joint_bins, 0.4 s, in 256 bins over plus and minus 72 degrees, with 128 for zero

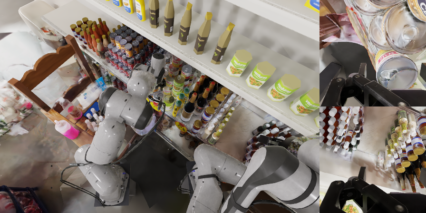R joints -33 -90 -15 -138 -11 76 -22, 39 -431 664, 42 -21 -88, 37 93 -5, 89. L joints -48 35 25 -102 -16 127 140, 573 7 215, -7 6 -100, 37 -92 -8, 89. Camera -127 13 1275, 48 -3 -88, -4 -100 1

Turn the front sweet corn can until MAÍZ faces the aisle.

128 128 128 128 128 128 128 255 130 133 126 131 127 130 128 255
